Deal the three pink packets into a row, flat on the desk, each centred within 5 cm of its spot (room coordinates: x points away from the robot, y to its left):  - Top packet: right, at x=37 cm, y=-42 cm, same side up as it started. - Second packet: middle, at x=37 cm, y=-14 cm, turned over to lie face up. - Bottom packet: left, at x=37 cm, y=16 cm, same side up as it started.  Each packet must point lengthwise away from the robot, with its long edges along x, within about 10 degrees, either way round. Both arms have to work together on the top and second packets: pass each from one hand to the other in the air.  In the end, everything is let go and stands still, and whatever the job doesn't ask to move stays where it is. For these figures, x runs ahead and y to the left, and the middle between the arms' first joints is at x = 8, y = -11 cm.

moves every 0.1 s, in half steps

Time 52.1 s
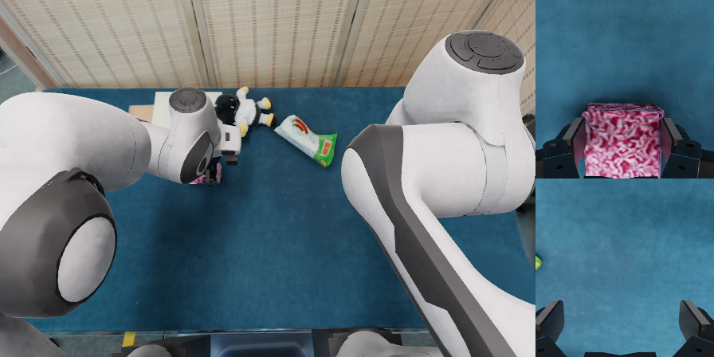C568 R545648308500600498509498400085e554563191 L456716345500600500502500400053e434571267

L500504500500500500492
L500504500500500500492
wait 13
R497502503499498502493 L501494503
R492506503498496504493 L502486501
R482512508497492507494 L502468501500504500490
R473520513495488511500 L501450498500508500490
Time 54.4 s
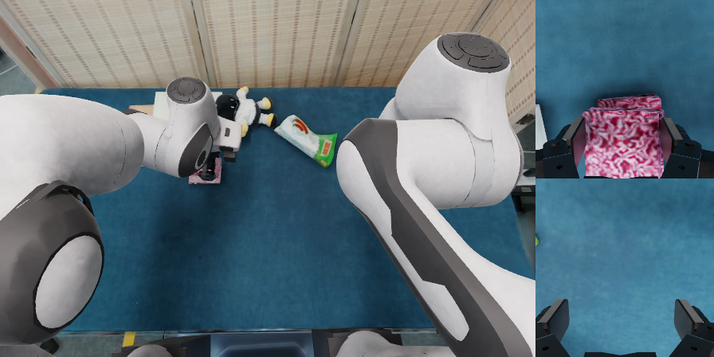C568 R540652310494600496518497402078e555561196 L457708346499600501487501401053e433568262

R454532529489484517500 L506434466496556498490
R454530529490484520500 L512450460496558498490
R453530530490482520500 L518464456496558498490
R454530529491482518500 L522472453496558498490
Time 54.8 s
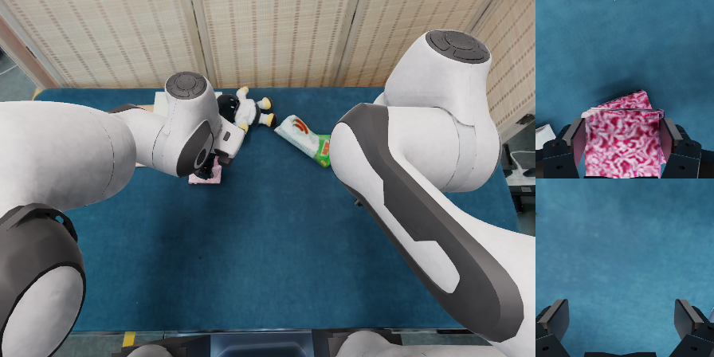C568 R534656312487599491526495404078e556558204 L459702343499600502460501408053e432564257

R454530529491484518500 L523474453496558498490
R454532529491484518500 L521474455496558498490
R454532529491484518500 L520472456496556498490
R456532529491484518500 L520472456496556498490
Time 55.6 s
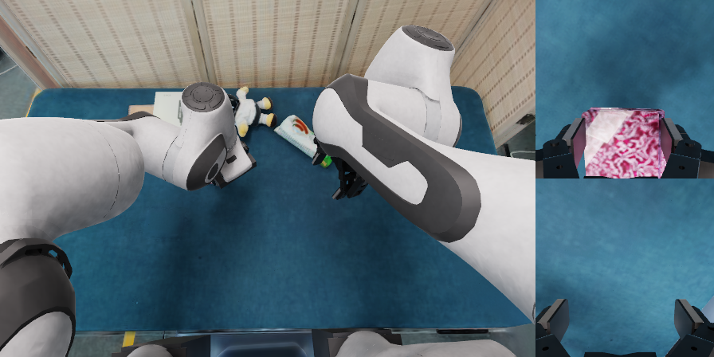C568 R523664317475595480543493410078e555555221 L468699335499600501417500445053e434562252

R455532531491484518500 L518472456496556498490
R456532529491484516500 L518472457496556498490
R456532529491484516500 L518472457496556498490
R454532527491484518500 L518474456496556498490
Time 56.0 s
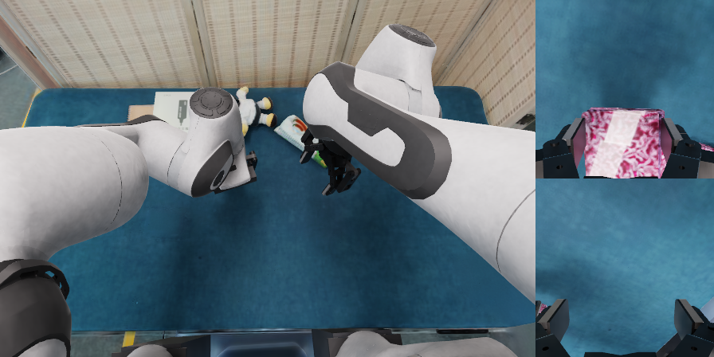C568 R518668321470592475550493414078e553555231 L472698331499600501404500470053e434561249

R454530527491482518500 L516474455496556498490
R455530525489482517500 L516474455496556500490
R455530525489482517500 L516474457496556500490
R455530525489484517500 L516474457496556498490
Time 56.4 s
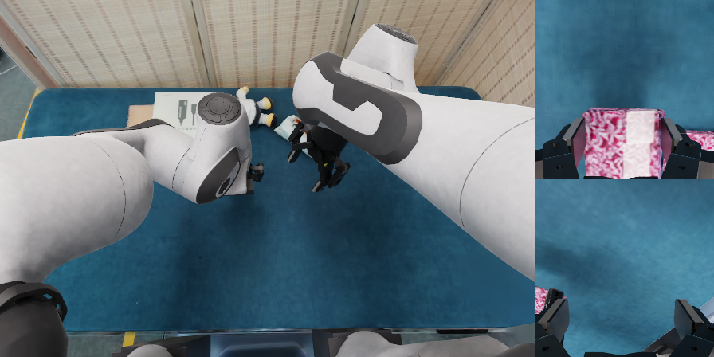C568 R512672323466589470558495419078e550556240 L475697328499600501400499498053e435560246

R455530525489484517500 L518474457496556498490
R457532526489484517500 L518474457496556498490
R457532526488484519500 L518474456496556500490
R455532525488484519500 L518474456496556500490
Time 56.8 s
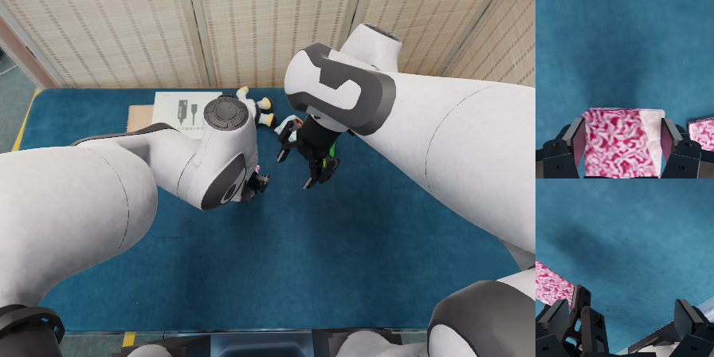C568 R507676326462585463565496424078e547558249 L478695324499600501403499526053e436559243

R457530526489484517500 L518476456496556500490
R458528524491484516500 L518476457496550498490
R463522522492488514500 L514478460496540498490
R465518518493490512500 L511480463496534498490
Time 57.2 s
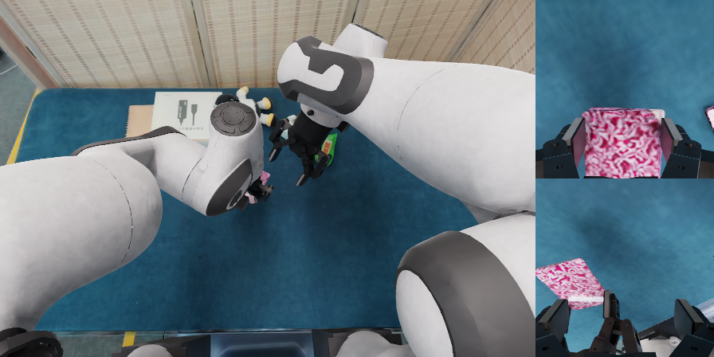C568 R503680328460581458570497429078e544561257 L481694321500600501412499548053e436558241

R468516515494492510500 L509480467496530500490
R471514512494492510500 L509482467496528500490
R471512512494492510500 L509482467496528498490
R477510510494494510500 L506482470496522498490
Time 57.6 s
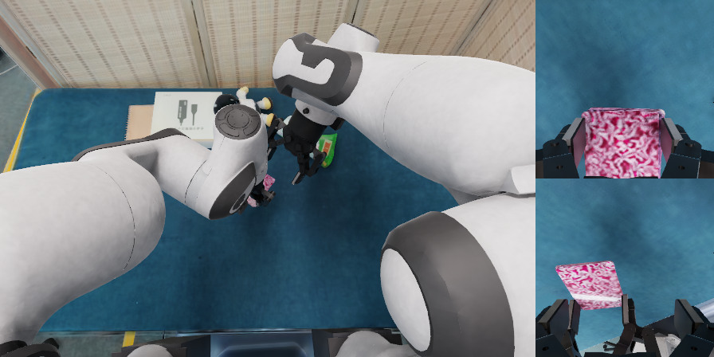C568 R500681330460580455573498432078e542563260 L483693319499600501419499559053e437558239

R477510510494494508500 L505482472496520498490
R477512510494494508500 L505482472496520498490
R479508509496496509500 L502484473496516498490
R482506506497498507500 L502484475496510498490
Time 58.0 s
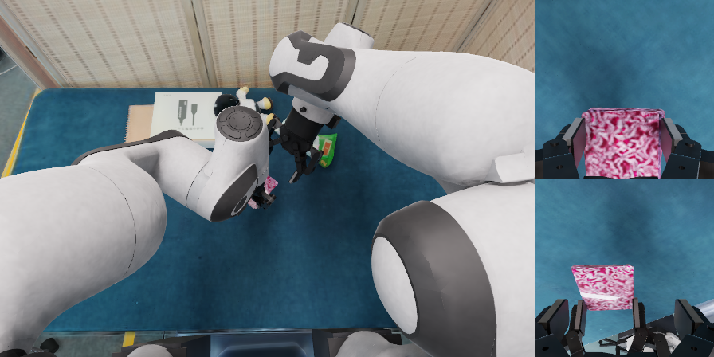C568 R499682330459579453575499433078e541564263 L484693319500600501424499565053e437558239

R485504505497500507500 L499484476496506500490
R488502504496500505500 L498484478
R488502504496500505500 L500484478
R488502502496500505500 L499484480
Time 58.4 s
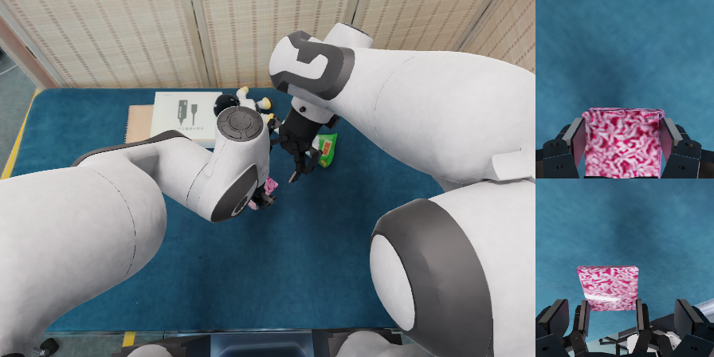C568 R498682331459578453575499433078e541564263 L484693318499600500424499565053e437558238

R490504503 L501486483
R495504502 L499490487
R497502503 L499496493
R499500502 L497500497
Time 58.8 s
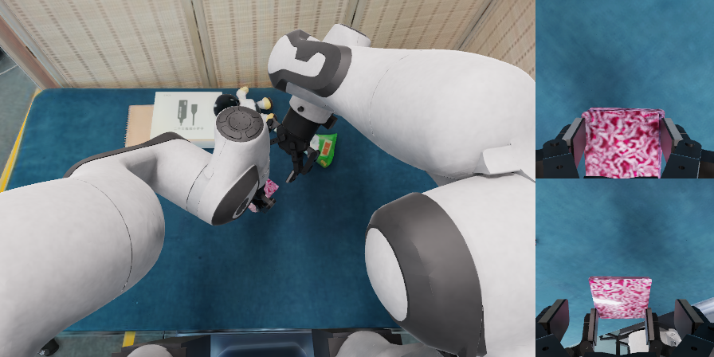C568 R497683331458577452575499433078e541565265 L484691316499600500425500566053e437557235

hold
L501504503
L501504503
L501504503
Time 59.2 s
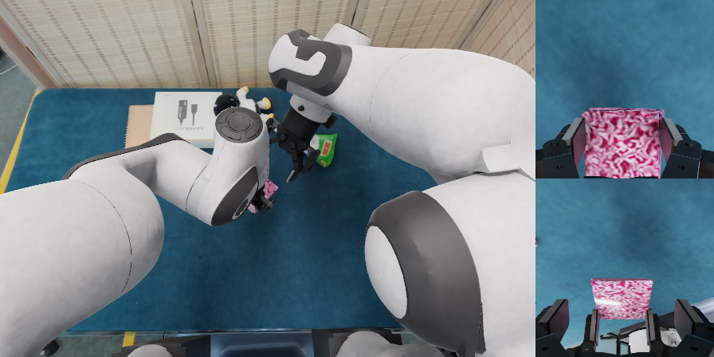C568 R497683331458577452575499433078e541565265 L483691315499600499425500566053e437557235

L501504503
L501504503
L501504503
L501504503
L501504503
L501504503
L501504503
L501502503
L503502503
L502502505
L502500505
L502500505
L502498505
L502498505
L503498503
L501500503
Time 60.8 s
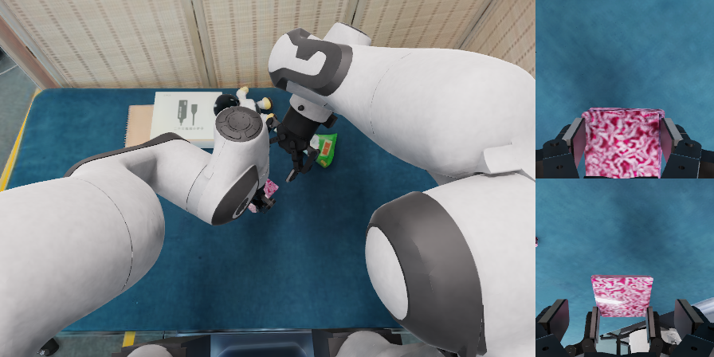C568 R497683331457577452575500433078e541565265 L484691316500600499425500566053e437557235

hold
hold
R502502496
hold
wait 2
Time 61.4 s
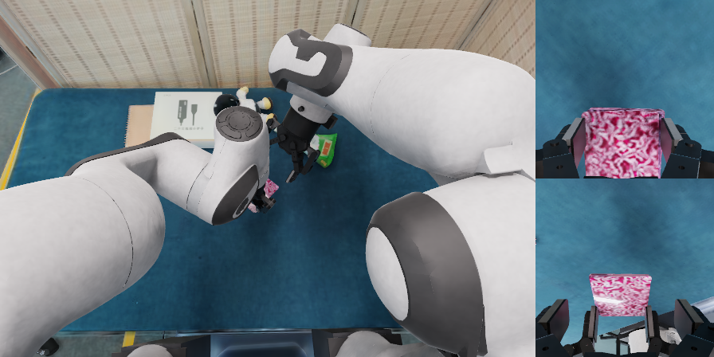C568 R497683331457576452575499433078e541565265 L484691316500600499425500566053e437557235

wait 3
R497508497
R493516491
R486526486
R481534483
R479536483
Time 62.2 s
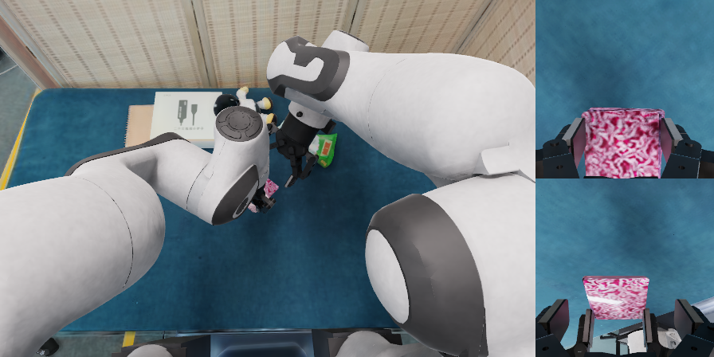C568 R496685328458576451574499433078e541565265 L484691316500600499425500566053e437557235

R483528489
R483526493
R484524496
R486524498
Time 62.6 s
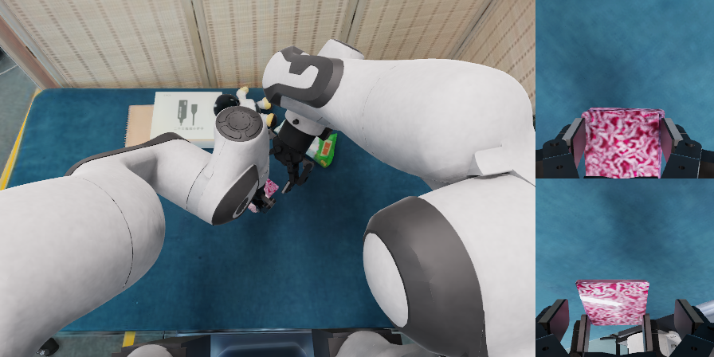C568 R495688326458576451574499433078e540565265 L484691316500600499425500566053e437557235

R484526498
R486524498
R486524498
R487524501
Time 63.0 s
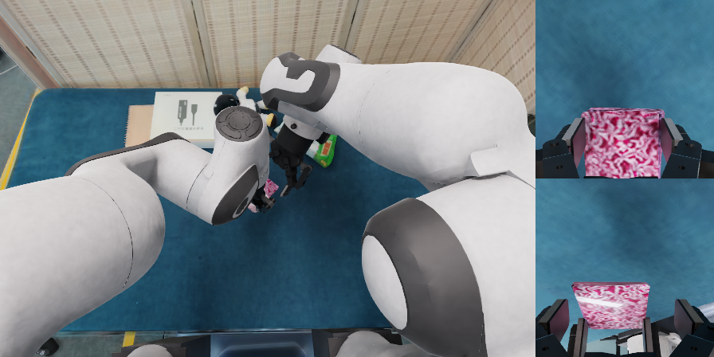C568 R494690325458576451574499433078e540565264 L484691316500600499425500566053e437557235

R488520504
R489518506
R491516507
R491516507
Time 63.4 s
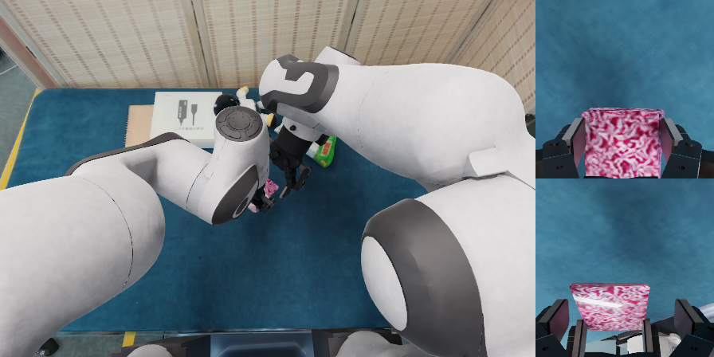C568 R493690324457576452574499433078e540565264 L484691316500600499425500566053e437557235

R491516507
R492514508
R495512507
R498508506
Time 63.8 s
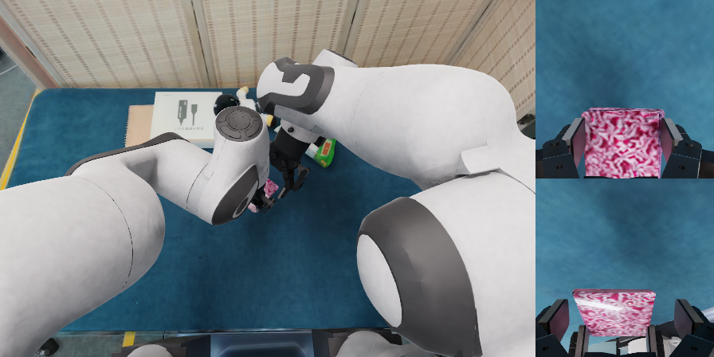C568 R492692324458577452575499433078e539565265 L484691316500600499425500566053e437557235

R500502506
R499498508
R499496508
R500496506
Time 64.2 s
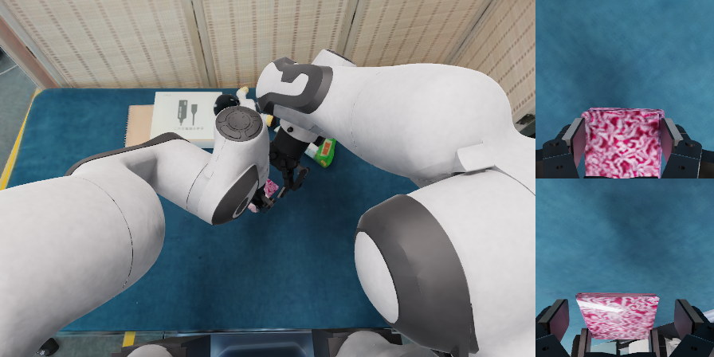C568 R492692325458577452575500433078e539566266 L484691316500600499425500566053e437557235

hold
hold
hold
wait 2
R502498496
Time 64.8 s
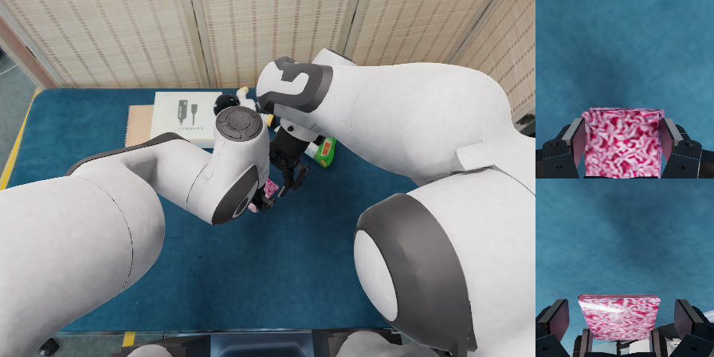C568 R492692325457577452574500433078e539566266 L484691316500600499425500566053e437557235

hold
hold
hold
hold
R500498500500500500467
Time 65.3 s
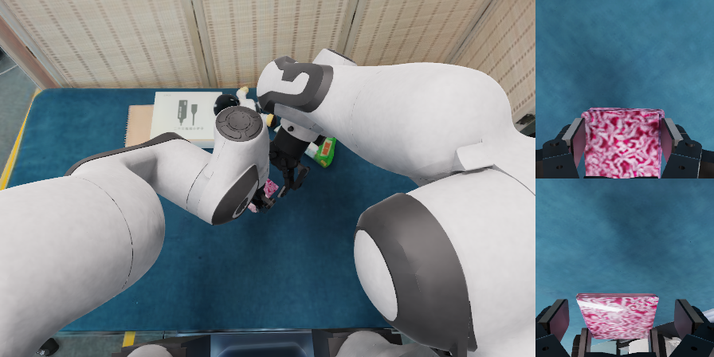C568 R492692325457577452575499433077e539566266 L484691316500600499425500566053e437557235

R500498500500500500467
R500498500500500500470
R500500500500500500486
R502502496500498500492
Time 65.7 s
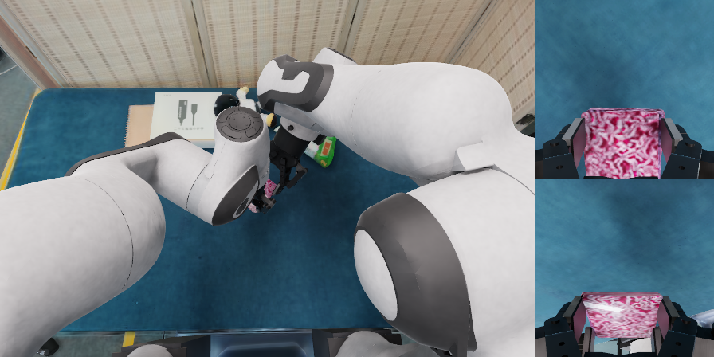C568 R492692326457577452574500433053e539566266 L484691316499600499425500567053e437557235

R502502496500498500492
R502502496500498500492
R502502496
R502502496
R502502496
R502502496
R502502496
R502502496
R502502496
R502500496
R502500496
R502500496
R502500496
R502500496
R502500496 L500498500501500498525
R502500496 L499498502501500498525
R502500496 L499498502501500498525
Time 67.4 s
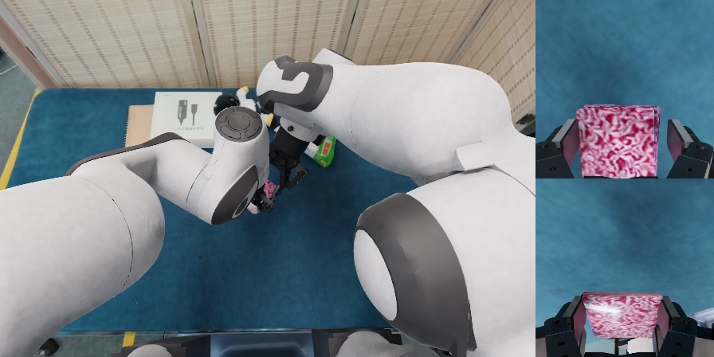C568 R492692325457576451575500434053e539566266 L483691316500600500425500566070e437557235

L501498498500500500514
R501500507 L505500493
R503498510 L508500492
R503498510 L508500492
R501498509 L508500492
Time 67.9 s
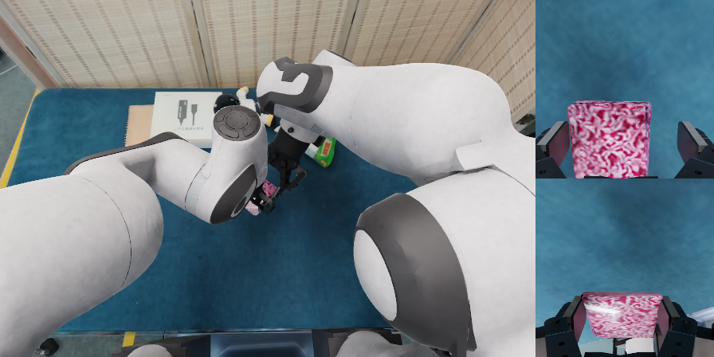C568 R492692324457576451576500435053e539566266 L483691316500600500425500566078e437557236

R501498507 L505500493
R501498507 L502500494
R500498504 L502500496
R501496503
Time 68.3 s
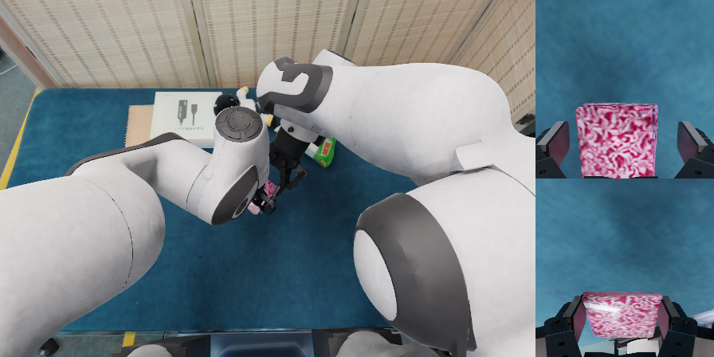C568 R492692325457576452575500434053e539566266 L484691316500600500425500566078e437557235

R502496505 L496490494
R506496507 L493480491
R514498514 L487464490500494500500
R519498521 L482452491501490498500
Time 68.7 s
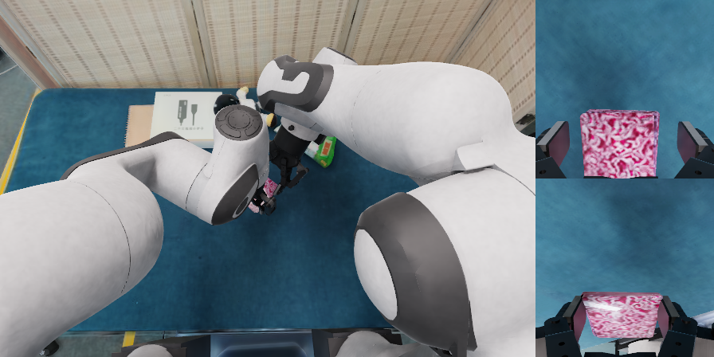C568 R493692326458577452575500434053e539566266 L483689315499600499424500565078e437557233

R527500524 L477458497501478498500
R529500525 L472472504503466499500
R540504514497492501490 L469490511502456501500
R546508504497486503490 L469506518500448500500
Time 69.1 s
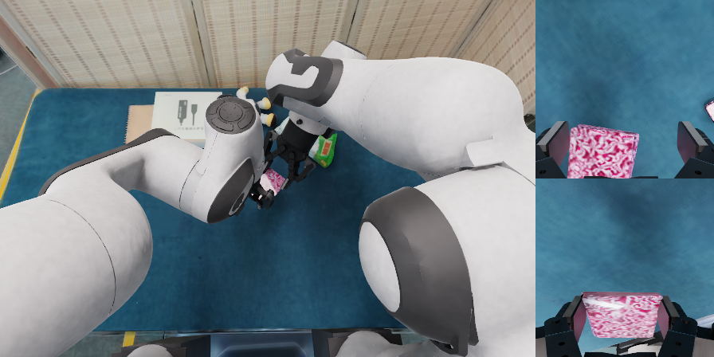C568 R498691329459578453575500434053e540566267 L481684316500600501415499553078e436556228

R557514489497478503490 L469514522498444499500
R564516481497474503490 L468516526498444499500
R569516474496472505490 L470520531498444499500
R570516472498470506490 L473524534498444499500
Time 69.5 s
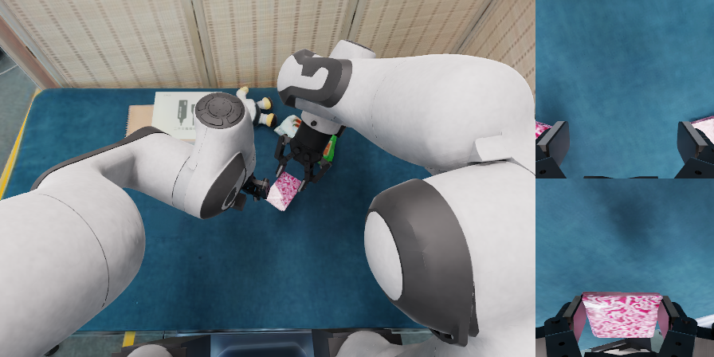C568 R507692328465579449581499441053e541566268 L477684318500600500405500530078e436556229

R569514468498470506490 L476526538498444499500
R570514466498470506490 L476526542500444500500
R570514462498472506490 L477526545500444500500
R571514460498472506490 L478526547500444500500
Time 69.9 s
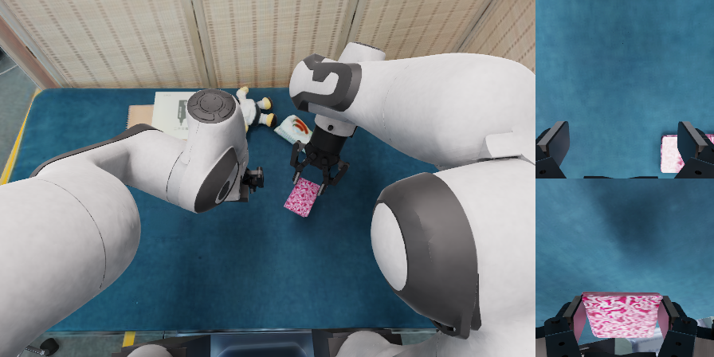C568 R519694324473579445589498454053e543567268 L474686321500600500400500499078e435556232

R570514457498472506490 L478526547500444500500
R570512457498472506490 L478526549500446500500
R568514456498472506490 L478526549500446500500
R568514456498472506490 L476526548500446500500
